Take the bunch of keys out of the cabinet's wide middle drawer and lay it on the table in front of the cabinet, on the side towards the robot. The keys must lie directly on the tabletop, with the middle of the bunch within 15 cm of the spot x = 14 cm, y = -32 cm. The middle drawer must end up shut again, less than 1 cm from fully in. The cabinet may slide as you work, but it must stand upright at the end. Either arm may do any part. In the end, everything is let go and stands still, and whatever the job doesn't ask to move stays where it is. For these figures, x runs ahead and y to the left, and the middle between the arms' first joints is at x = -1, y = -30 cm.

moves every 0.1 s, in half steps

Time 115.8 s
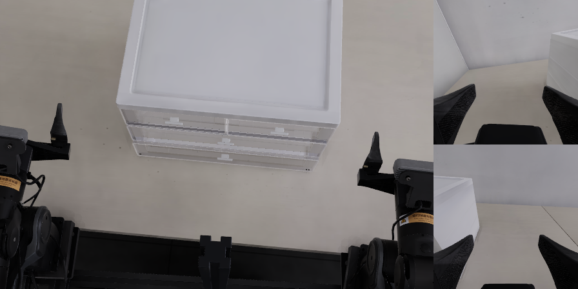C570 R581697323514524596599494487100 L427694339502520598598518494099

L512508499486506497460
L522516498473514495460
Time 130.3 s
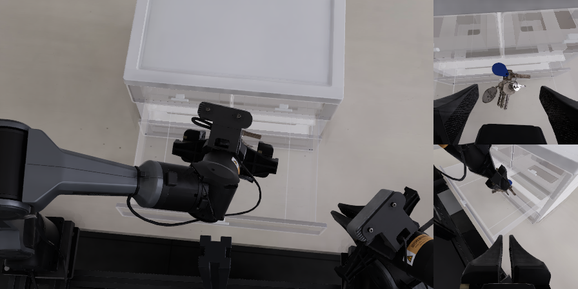C570 R550701295446564554569498572009 L510711328513580559598499480090

R489504493500492502500 L507510513506496501500
R489502493502492504500 L507510513506498501500
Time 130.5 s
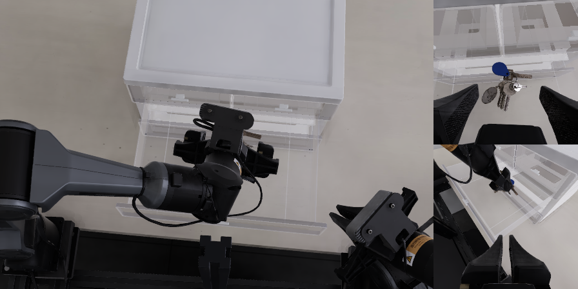C570 R549702294445564553568498573009 L510713328512579560598500480090

R489502493502492504500 L507508513506498501500
R492500497502494504500 L505502512
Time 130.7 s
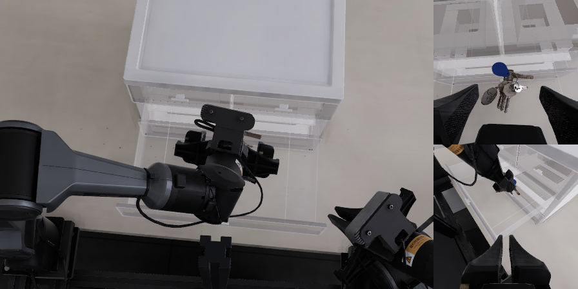C570 R549702294444565552567498574009 L510714328511579560598501481090

R494500499 L505498510
R496498500 L507494507
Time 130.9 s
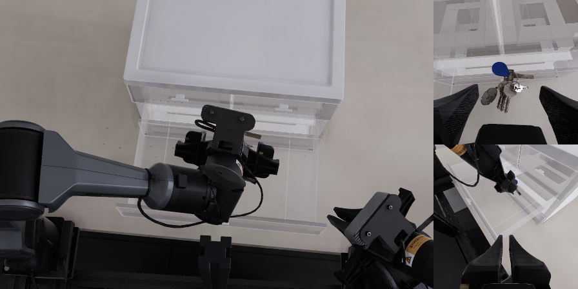C570 R548702293443564551566498575009 L510714328511579560598501481090

L507494507
L507494507
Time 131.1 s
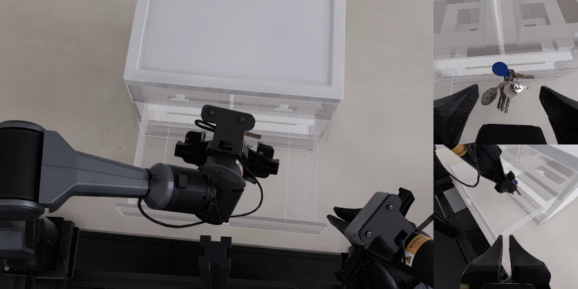C570 R548702294443564552566498575008 L510714328510579561598502481090

L507494507
L505494508
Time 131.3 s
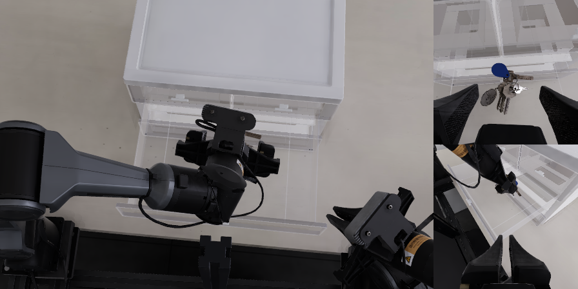C570 R548702294443564552566498575008 L510714329511578561598501481090

L505496506
L502498504
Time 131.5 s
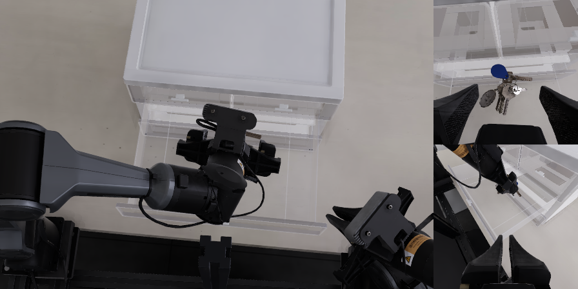C570 R548702294443564552566498575008 L510714329511578562598501481090

hold
hold
hold
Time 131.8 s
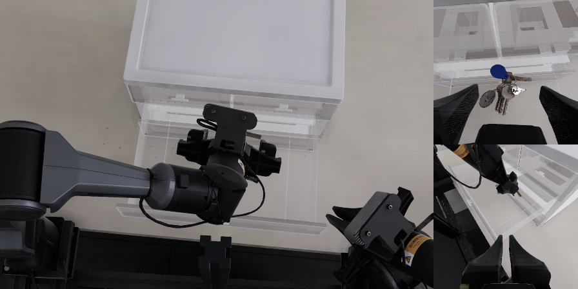C570 R548702294442563552566498575008 L511714329511578562598501481090

R500500500 L505510510498500500460
L510518517498500500460
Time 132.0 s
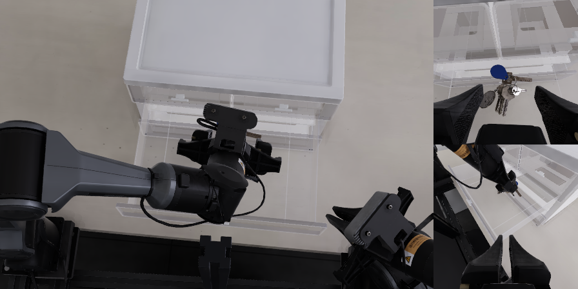C570 R548702294442563552566498575008 L511714330511578562598501481066

L514526523500500500463
L518526522500502498483
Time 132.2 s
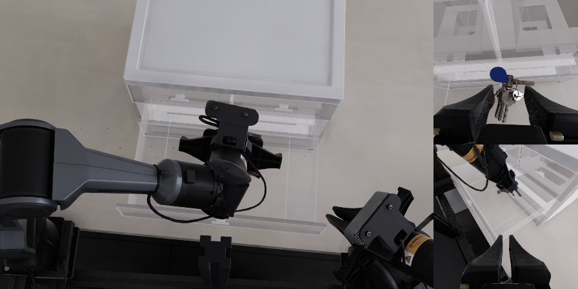C570 R548702294442563552566498575008 L511716332509578562598502482042

L518520516500502498494
L513518509
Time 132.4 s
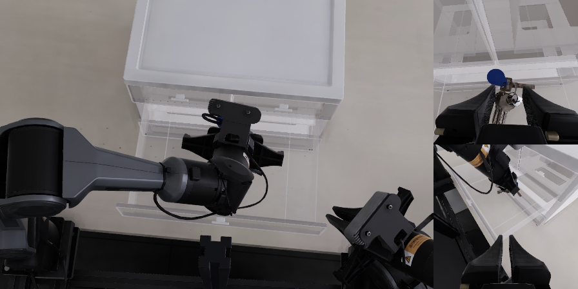C570 R548702294442563552566498575008 L512718334509578562598503482039

L510518503
L508520501
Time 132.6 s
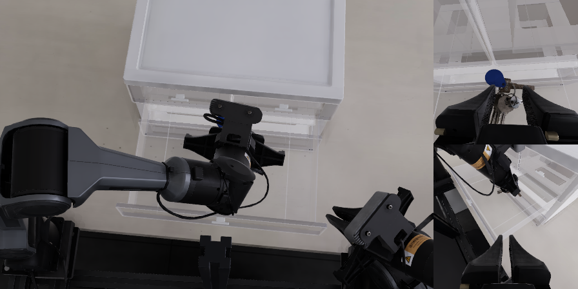C570 R548702294442563552566498575008 L513719334510578562598502482039

L506520501
L502522500
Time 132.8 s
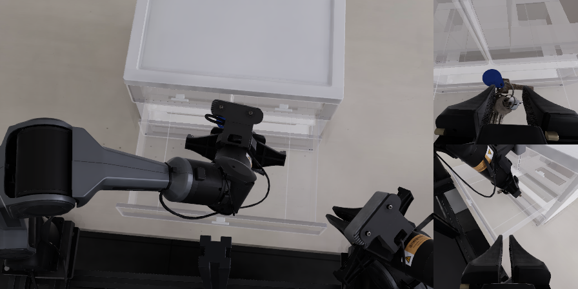C570 R548702294442563552566498575008 L513720334510577562598502482039

L500522500
L498518498496502500462
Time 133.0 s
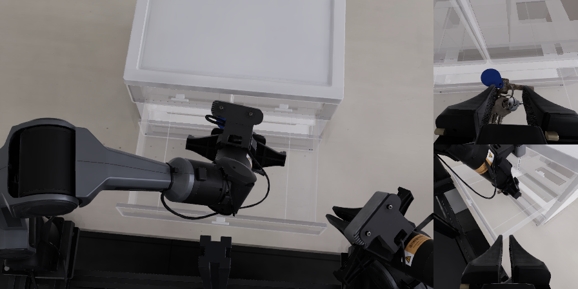C570 R548702294442563552566498575008 L513721334510577563598501482031

L498514498496502500462
L498512496496502500477
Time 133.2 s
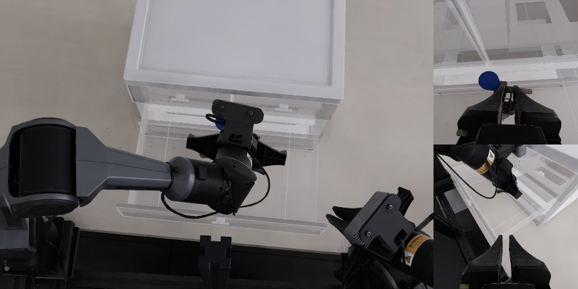C570 R548702294442563552566498575008 L514721335511577563598501482011

L495512494496502500490
L495512494496502500490
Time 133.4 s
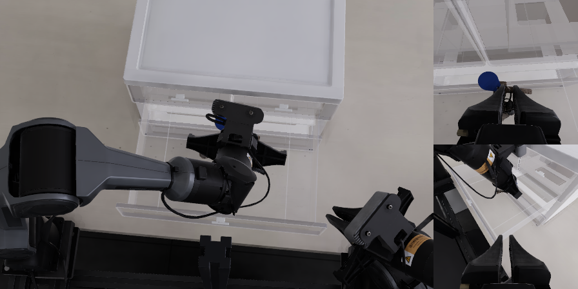C570 R548702294442563552566498575008 L514721335511577563598501482011

L495514494496502500491
L495512494
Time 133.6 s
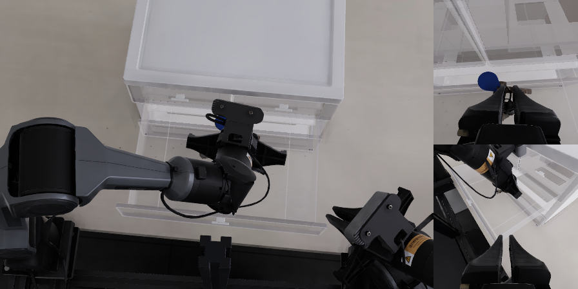C570 R548702294442563552566498575008 L514721335511577563598501481010

L493512495
L493512495
L493512495
L493512495
L493512495
L493512495
L493512495
L497494488498500500491
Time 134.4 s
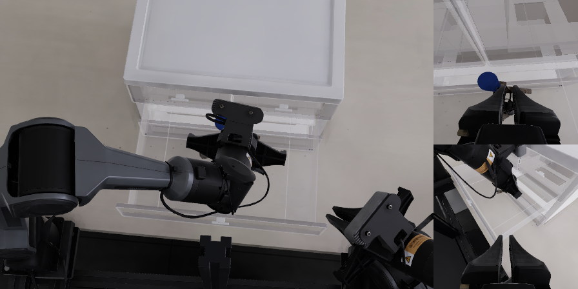C570 R548702294442563552566498575008 L514721335512577563598501481010

L498474480500500498491
L494464460
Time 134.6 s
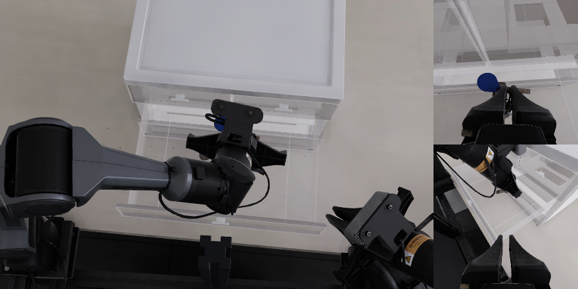C570 R548702294442563552566498575008 L514720335512577562598500481005

L487456445496498502500
L488464457
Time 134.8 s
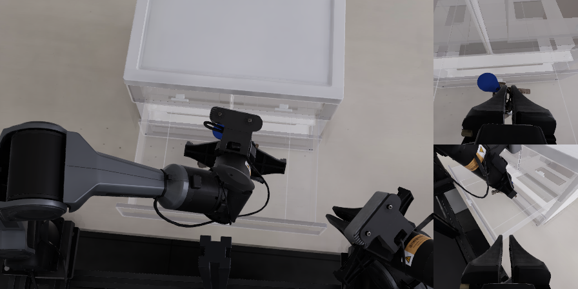C570 R548702294442563552566498575008 L513719329511578561598501481005

L492470477
L499476494
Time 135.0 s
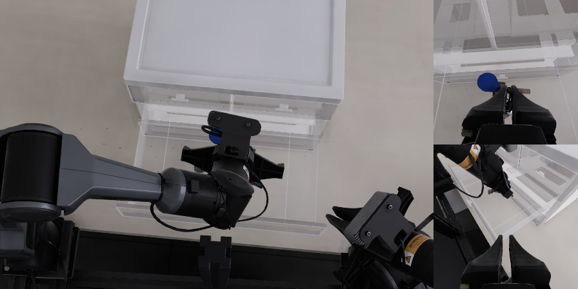C570 R548702294442563552566498575008 L512718328510579561598502482005

L504478498
L506478497
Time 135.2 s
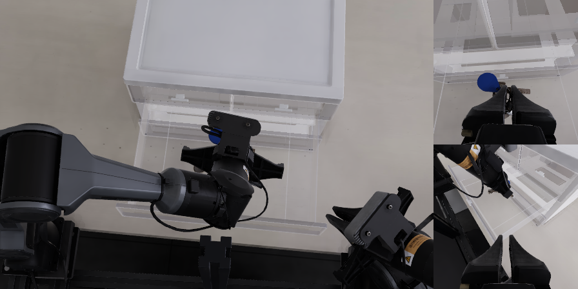C570 R548702294442563552566498575008 L512718328509579561598502482005

L504478498
L504482498
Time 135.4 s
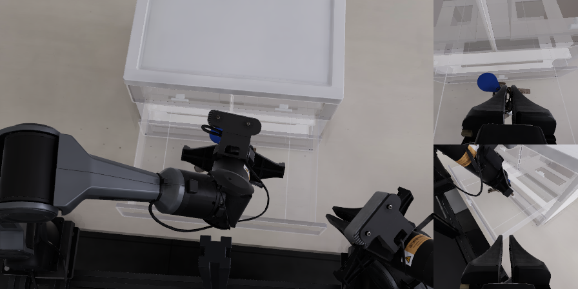C570 R548702294442563552566498575008 L512716328510579561598501482005

L502488500
L502496500
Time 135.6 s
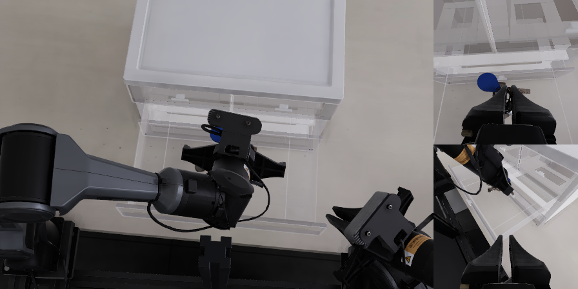C570 R548702294442563552566498575008 L512715328511578561598501482005

hold
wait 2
R495502488492492499500 L495470494502502498496
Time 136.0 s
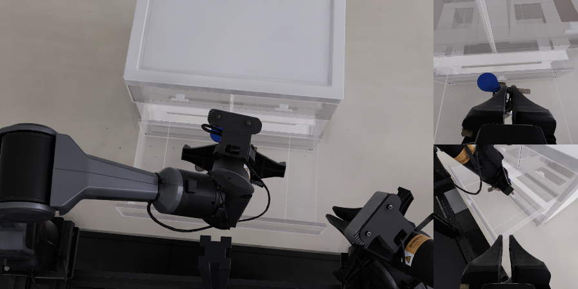C570 R548702294442563551565498576008 L512715327511578561598501482005

R488504475484482496500 L491442491504502496496
R485504471479480494500 L491432489
